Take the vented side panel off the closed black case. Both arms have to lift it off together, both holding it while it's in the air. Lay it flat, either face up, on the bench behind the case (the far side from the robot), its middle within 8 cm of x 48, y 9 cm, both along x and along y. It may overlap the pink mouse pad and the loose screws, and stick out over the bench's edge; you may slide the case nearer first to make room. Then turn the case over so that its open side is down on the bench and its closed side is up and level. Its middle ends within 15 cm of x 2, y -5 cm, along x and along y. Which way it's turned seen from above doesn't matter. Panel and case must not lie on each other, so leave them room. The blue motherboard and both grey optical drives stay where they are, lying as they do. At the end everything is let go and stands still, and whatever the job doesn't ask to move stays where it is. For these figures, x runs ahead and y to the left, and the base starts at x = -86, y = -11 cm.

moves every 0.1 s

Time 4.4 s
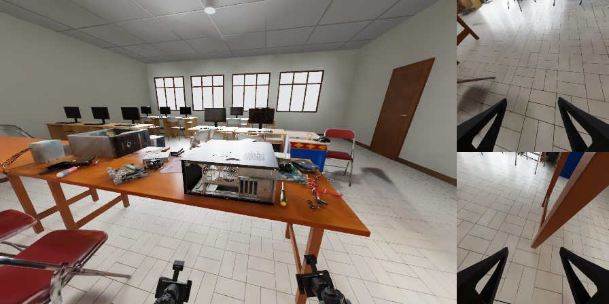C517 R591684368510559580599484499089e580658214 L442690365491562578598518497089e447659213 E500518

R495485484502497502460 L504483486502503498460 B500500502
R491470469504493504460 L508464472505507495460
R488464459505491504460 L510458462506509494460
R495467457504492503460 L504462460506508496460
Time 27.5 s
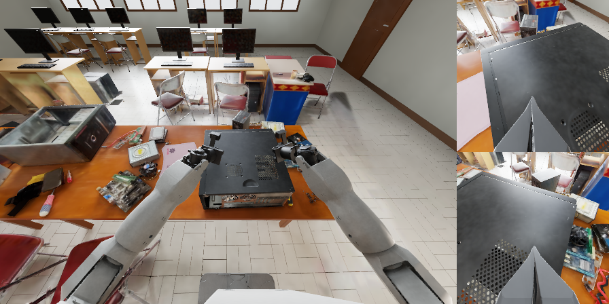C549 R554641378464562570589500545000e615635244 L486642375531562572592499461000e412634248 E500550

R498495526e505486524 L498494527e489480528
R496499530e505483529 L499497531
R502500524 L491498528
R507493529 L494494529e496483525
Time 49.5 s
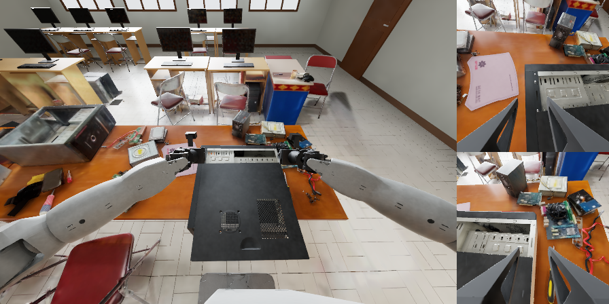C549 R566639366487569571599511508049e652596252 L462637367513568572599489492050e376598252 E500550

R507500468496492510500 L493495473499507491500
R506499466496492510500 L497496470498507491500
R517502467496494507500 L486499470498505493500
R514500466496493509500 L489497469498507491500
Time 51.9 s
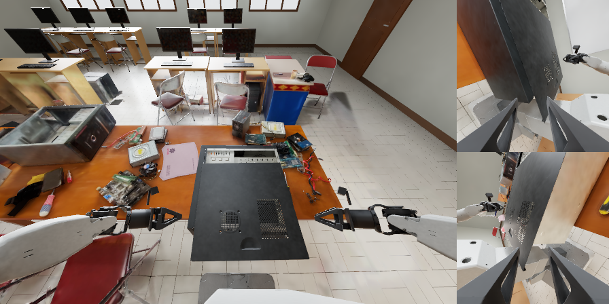C549 R578641291414549516552581528049e674549211 L454641292586548519552419472050e353550213 E500550

R496510468483500499500 L506510472485500501500
R496508473486500499500 L506507478488500501500
R497506478489500499500 L504505482490500501500
R498502487494500500500e500493502 L503501491495500500500
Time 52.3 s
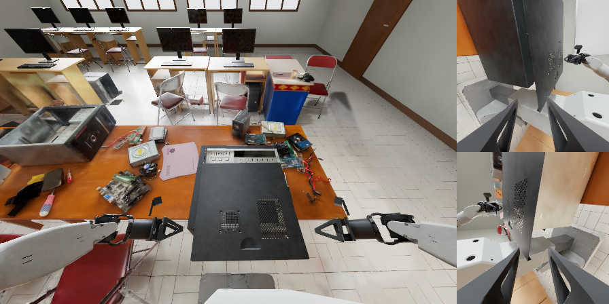C549 R576644282415553507553584513049e674548210 L456645283585552510553416487050e353550213 E500550

R498502488494500500500e500493503 L502501493496500500500
R499503486493501499500 L502502493496500501500
R499506481491500499500 L503502492496500501500
R498504484493499500500 L504500493496500500500
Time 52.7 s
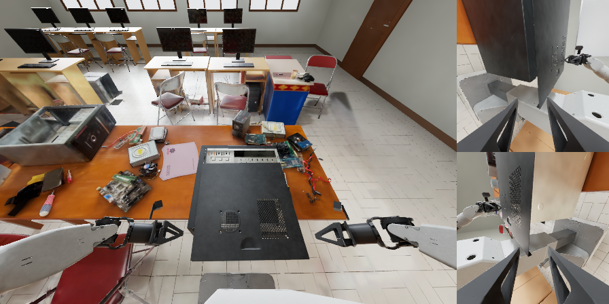C549 R576646278416554503554584506049e674547211 L456647279584553507553416493050e353550213 E500550

R498501491496500500500 L504500494497500500500
R498501491496500500500 L503501495497500500500
R497500490495500500500 L503501494497501500500
R497501491495500500500 L502500496498501500500
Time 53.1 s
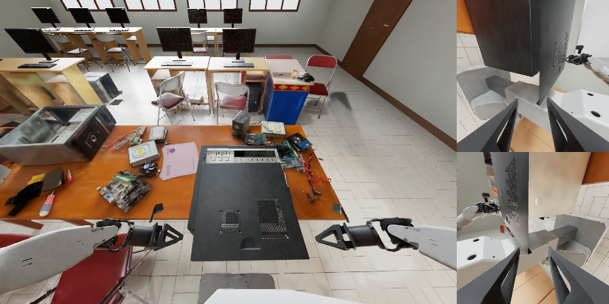C549 R576647275416555501555584502049e674547211 L456648276584554503554416498050e353550213 E500550

R498500494 L501499499e500496503
R499499496 L501498501
R499498498
R499498498
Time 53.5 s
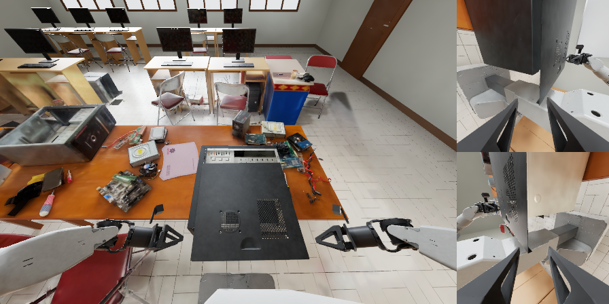C549 R576647275416555500555584501049e674547211 L456648276584554502554416498050e353550213 E500550

R499498498 L501498503
R499499497 L501498502
R499498498 L501498501
R499498498 L501498502
R499498498 L501498502
R499499498 L500498502
R499498498 L500498502
R499498498 L500498501
R499499498 L500498501
R488500497 L513499499500500501500
R476502496 L526501496
R467501495 L535499493499500499500
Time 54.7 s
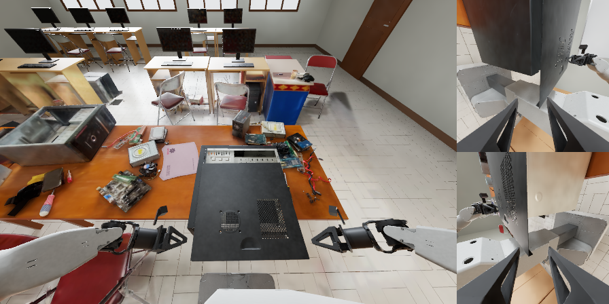C549 R571648274417556500556583500049e674550211 L461649274583556502556417499050e353553213 E500550

R465501495 L536499493
R475502497 L525501497
R483501498 L517501500
R487502499 L512502501
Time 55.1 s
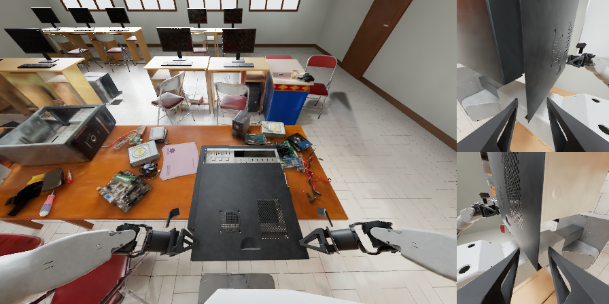C549 R563650273416555499555584500049e673557213 L470650272584555501555416500050e354560215 E500550

R487502499 L512503502
R491501499500500501494 L508501502500500499494
R495499499500500501494 L505499501500500499494
R498498499500500501488 L501499501500500500488
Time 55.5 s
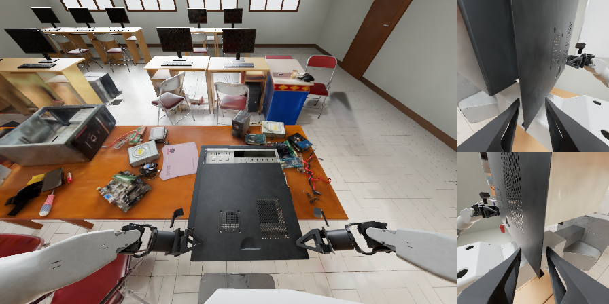C549 R560651273416555499555584500043e673560214 L474650273584554501554416500044e354564216 E500550

R499498499500500501488 L500499502500500500488
R499499499500500500488 L500499502500500500488
R499499499500500500488 L499499501501500500488
R499499499500500500488 L499499501501500500488
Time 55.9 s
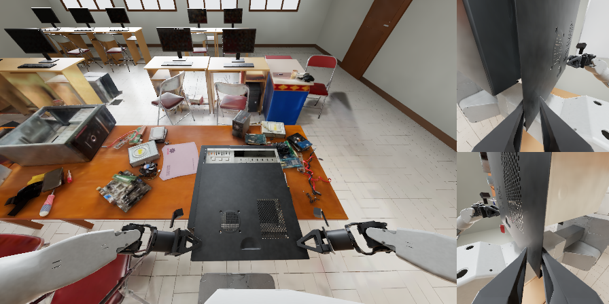C549 R560651273417555499555583500021e673560214 L473651273584555501555416500022e355564216 E500550

R500498499500500500488 L500498502500500500488
R499497499500500501490 L501497502500500500490
R498496499500500502491 L501497501501500500490
R498496499500500502494 L501497501501500500494
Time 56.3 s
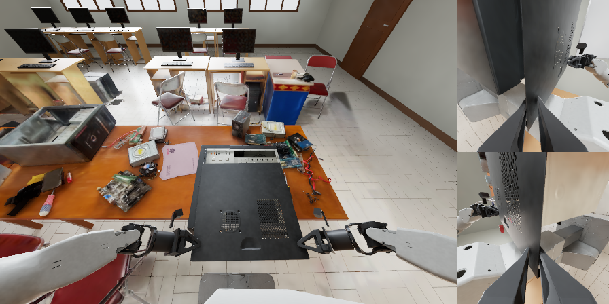C549 R561651273417555499555583500016e673560214 L473651273584555501555416501018e354564216 E500550

R498497499500500501494 L502496501501500500494
R498491499500500501504 L502491501501500499494
R498486499 L502486501501500499504
R497483498 L502483500
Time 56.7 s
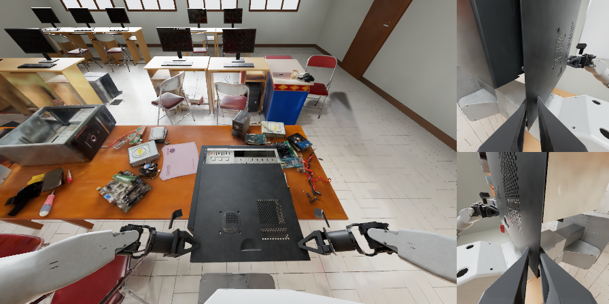C549 R560650272417555499555583500016e673559213 L473650272584555501555416502018e354562215 E500550

R497482500 L502482502
R497477508 L502477510
R497473513 L502473515
R497473519 L502473521503501500500
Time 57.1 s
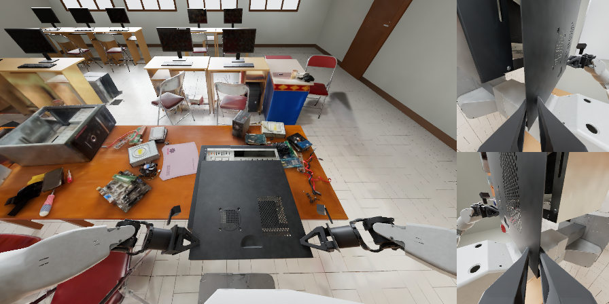C549 R560643274417555498555583499016e673556213 L473643274584555500555416503018e354559216 E500550

R497475521 L501475524
R497483528 L501482532503500500500
R497489534502501500500 L499488539504499500500
R496493529 L500493534504499500500
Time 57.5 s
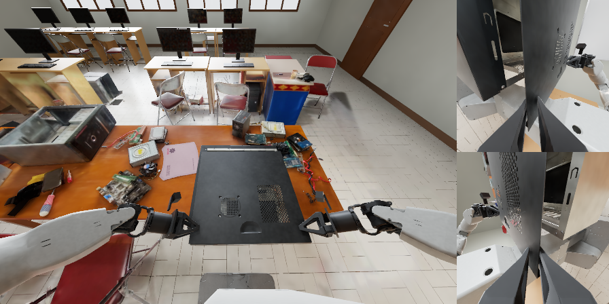C549 R560638284416555499555584499016e673559216 L472638284584554500554416502018e354561218 E500550

R496495530 L500494534504499500500
R496495533502502501500 L501494539504499500500
R496496536503502501500 L500494542505499500500
R496496537503502501500 L500493543505498500500
